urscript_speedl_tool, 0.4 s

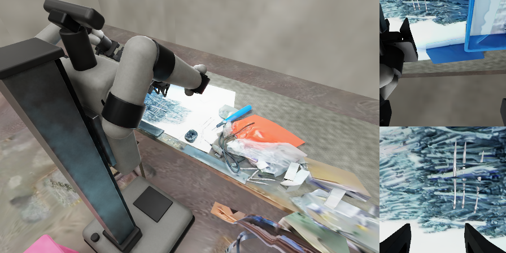R -153 641 936, 4 100 8, -84 0 54, 44. L -317 413 884, 32 82 48, -82 -2 58, 89. Camera 775, 0 69 72, 100 0 0

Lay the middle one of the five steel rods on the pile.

halt
